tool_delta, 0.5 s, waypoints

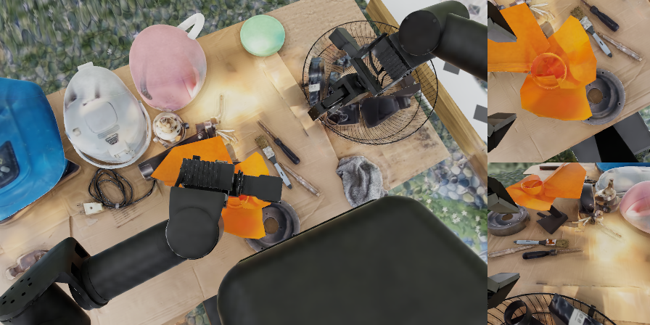R 191 803 315, -57 77 -30, 64 64 42, 79. L -56 770 108, 0 100 0, -13 0 -99, 90. Camera 965, 0 97 23, 100 0 0

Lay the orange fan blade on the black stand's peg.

R500500500500500500501 L478507475500500500501
